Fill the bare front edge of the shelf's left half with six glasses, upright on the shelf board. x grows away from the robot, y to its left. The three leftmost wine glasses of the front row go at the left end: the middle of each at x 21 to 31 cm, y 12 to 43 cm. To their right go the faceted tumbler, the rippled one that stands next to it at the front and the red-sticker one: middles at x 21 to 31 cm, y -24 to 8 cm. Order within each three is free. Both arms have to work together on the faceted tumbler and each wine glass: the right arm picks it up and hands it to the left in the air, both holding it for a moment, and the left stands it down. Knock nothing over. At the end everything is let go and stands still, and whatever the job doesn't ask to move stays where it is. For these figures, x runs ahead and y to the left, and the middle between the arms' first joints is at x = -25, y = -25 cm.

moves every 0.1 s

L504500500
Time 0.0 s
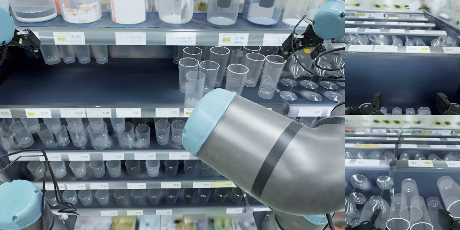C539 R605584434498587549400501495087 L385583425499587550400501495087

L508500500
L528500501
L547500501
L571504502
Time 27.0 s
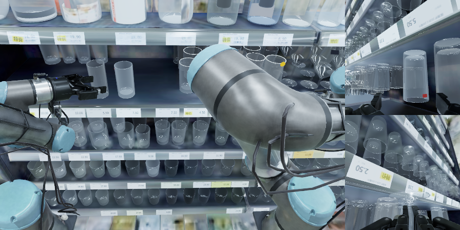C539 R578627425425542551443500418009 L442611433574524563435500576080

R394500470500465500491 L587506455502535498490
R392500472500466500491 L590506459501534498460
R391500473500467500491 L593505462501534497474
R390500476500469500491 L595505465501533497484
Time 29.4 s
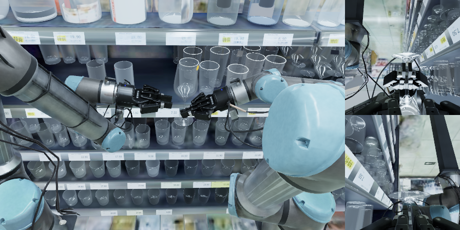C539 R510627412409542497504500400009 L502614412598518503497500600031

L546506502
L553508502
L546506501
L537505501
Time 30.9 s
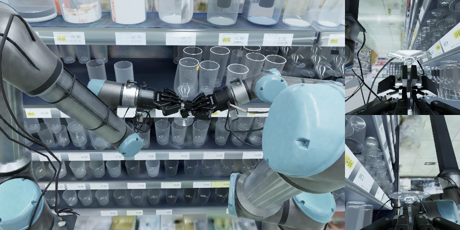C539 R510627412409542497504500400009 L518617413598517503497500600009

R500499500499500500523 L500498500
R500499500499500500523
R500499500500500500523
R503499501500501500515 L496498501
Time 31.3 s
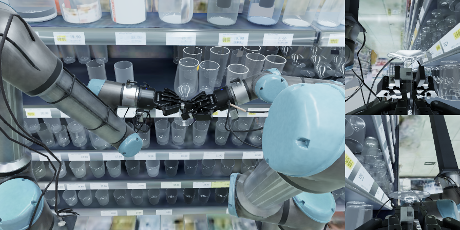C539 R510627412409542497504500400031 L518617413598518503497500600009

R506500501 L493498501500499500491
R524499503500503500500 L475499502500496500491
R541499505500504500500 L458500503500493500491
R565498508500508500500 L434501506500489500491
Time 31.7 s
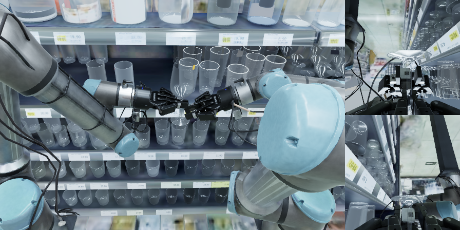C539 R515627413409543498502500400032 L513616413598518505494500600009

R584497510500511500500 L415501508500485500491
R597497512500516500500 L402501511500482500491
R605496513500519501500 L393500513500480500491
R608496515501524501500 L390500515500478500491
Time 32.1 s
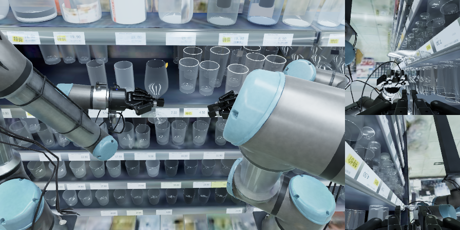C539 R538627416410543509490499401032 L491617416597518519481500598009

R609496516501527501500 L388500516500476500491
R608496517501531500505 L388500518500475500491
R607496518501533500505 L388500519500474500491
R607496519500534500505 L389500521500473500491
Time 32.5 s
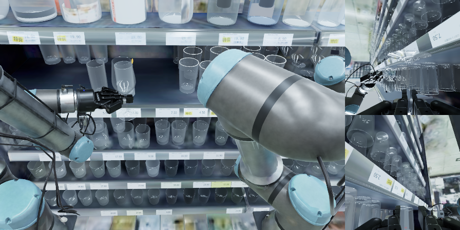C539 R564626421415542531466500406034 L464617421591518538461500592009

R607497520500535500505 L389500521500472500491
R608497520500534500500 L390500522500471500491
R609497520500534500500 L391501522500469500491
R611497520500533500500 L393500523500468500491
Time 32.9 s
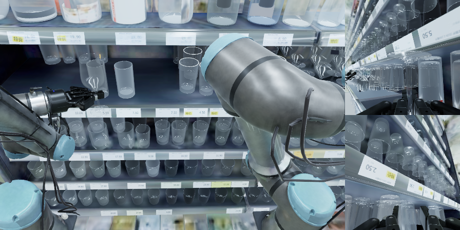C539 R589625426427542554440500420037 L437616427579518559440500580009

R611497520500533500500 L394500523500467500491
R611497520500533500500 L395500525500465500491
R611497521500533500500 L397500526500464500491
R608497524500534500500 L398500529500463500491
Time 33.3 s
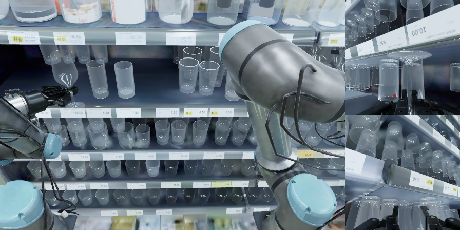C539 R616624431445542572421499439037 L412617433559518579420500560009

R605497526500534500500 L400500532500463500491
R596497530501533500500 L402500535500463500491
R586497532501532500500 L404500537500462500491
R572497532501528500500 L405500537500462500491
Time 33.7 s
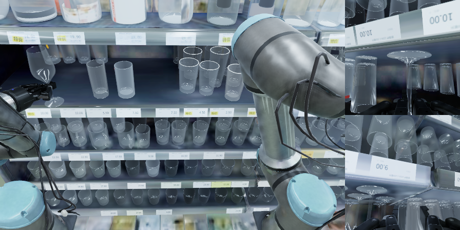C539 R640624438467543584407500463037 L389617441532518593405500532009

R559497531501525500500 L407500537500461500491
R541497525501518500500 L409500535500460500491
R527497518501513500500 L411499534501460500491
R515498511501508500500 L416500532501460500491
